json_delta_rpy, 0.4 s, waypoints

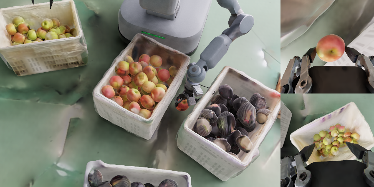R 235 -625 404, 39 -4 -92, 11 -99 9, 101. L 378 310 60, 15 -5 -99, 61 -79 13, 83. Camera 1193 262 1496, -48 -13 -86, -33 94 4

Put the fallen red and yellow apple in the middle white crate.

{"right": {"position": {"x": 0.2, "y": 0.0, "z": 0.1}, "grip": 1.00}, "left": {"position": {"x": -4.2, "y": -5.2, "z": 156.9}, "rotation": {"roll": 1.2, "pitch": -2.6, "yaw": -4.1}, "grip": 0.41}}
